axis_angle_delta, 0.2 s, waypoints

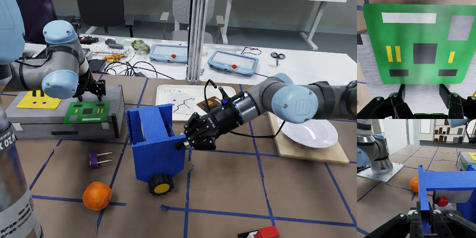R 406 35 179, -31 83 -46, 94 35 -1, 13. L 652 381 121, 36 7 -93, -19 98 0, 65. Camera -30 24 642, 76 3 -65, 7 -100 4

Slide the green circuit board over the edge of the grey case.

right position: 0.0 0.0 0.0; gripper: 0.0
left position: 0.2 0.1 1.7; rotation: -0.04 -0.95 -0.30 0.1; gripper: 6.5
